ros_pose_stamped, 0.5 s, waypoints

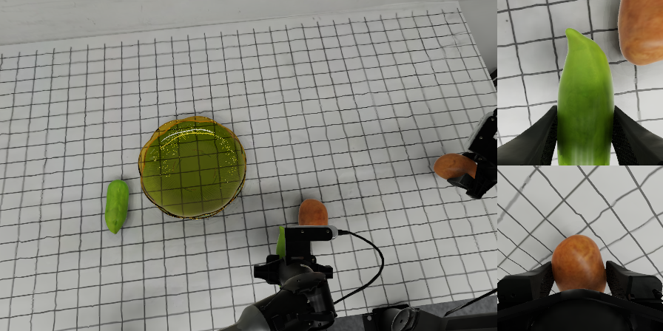R 309 -513 67, 27 11 -96, -74 67 -13, 62. L 159 -88 60, 26 -1 -97, -13 -99 -3, 43. Camera 145 -3 751, 32 -4 -95, -13 -99 0
right_pose: {position: {x: 0.3090, y: -0.5127, z: 0.0665}, orientation: {x: -0.409, y: 0.900, z: -0.004, w: 0.149}}
right_gripper: {position: 0.0623}
left_pose: {position: {x: 0.1595, y: -0.0879, z: 0.0596}, orientation: {x: -0.989, y: 0.068, z: -0.130, w: 0.005}}
left_gripper: {position: 0.0435}

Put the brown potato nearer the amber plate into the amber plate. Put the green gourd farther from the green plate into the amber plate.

right_pose: {position: {x: 0.3049, y: -0.5123, z: 0.0950}, orientation: {x: -0.409, y: 0.900, z: -0.006, w: 0.150}}
right_gripper: {position: 0.0332}
left_pose: {position: {x: 0.1570, y: -0.0861, z: 0.0882}, orientation: {x: -0.990, y: 0.068, z: -0.125, w: -0.001}}
left_gripper: {position: 0.0197}
